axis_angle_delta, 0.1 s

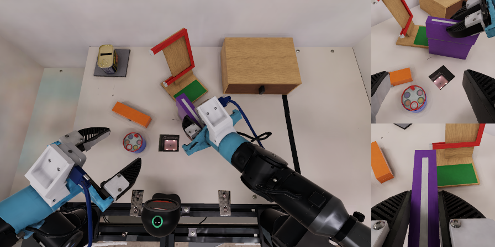R 295 -48 130, 62 46 -64, 58 -81 -2, 30. L 194 127 200, 62 -54 -57, -66 -75 0, 92. Camera 142 -26 585, 28 1 -96, 0 -100 -1

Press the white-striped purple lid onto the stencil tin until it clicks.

right position: -0.5 -0.7 -1.8; rotation: -0.77 0.61 -0.17 3.3; gripper: 1.9
left rotation: -0.49 -0.85 0.19 0.1; gripper: 9.3
